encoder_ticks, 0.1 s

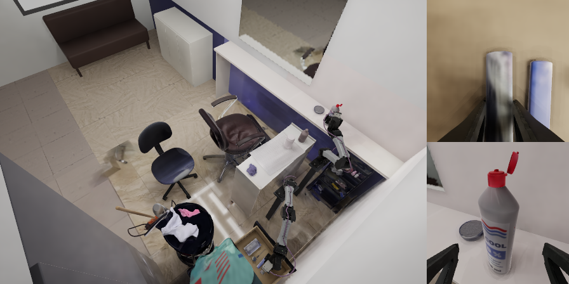R joints -31 33 41 -19 33 6, 161 -434 613, 43 -89 -15, -90 -43 -1, 88. L joints 125 166 134 -33 13 24, -327 755 181, -6 47 -88, 99 15 1, 26. Camera -263 1209 2139, 45 -35 -82, -61 -79 0
1693,2423,2517,1833,2420,2117,88,3472,3940,3577,1677,2191,2321,26

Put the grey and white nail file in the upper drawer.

1693,2423,2517,1833,2420,2117,89,3472,3937,3575,1672,2186,2323,0
